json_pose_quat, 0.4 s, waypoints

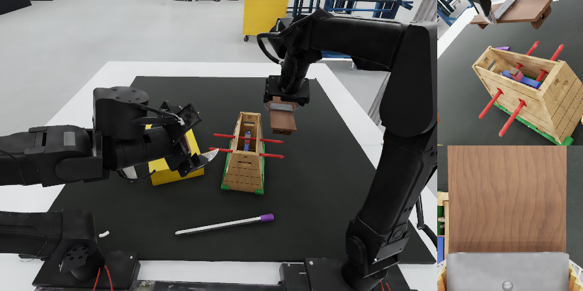R 380 -160 210, 36 0 -93, -9 -100 -3, 64. L 186 45 259, 67 -68 -29, -72 -50 -48, 90. Camera -208 -4 563, 76 3 -65, 4 -100 0
{"right": {"position": [0.380, -0.160, 0.210], "rotation": [0.008, -0.982, 0.046, -0.185], "gripper": 0.064}, "left": {"position": [0.186, 0.045, 0.259], "rotation": [0.078, 0.633, -0.493, 0.591], "gripper": 0.090}}

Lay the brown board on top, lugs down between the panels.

{"right": {"position": [0.355, -0.117, 0.221], "rotation": [-0.010, -0.979, 0.072, -0.192], "gripper": 0.023}, "left": {"position": [0.188, 0.047, 0.267], "rotation": [0.077, 0.632, -0.481, 0.604]}}
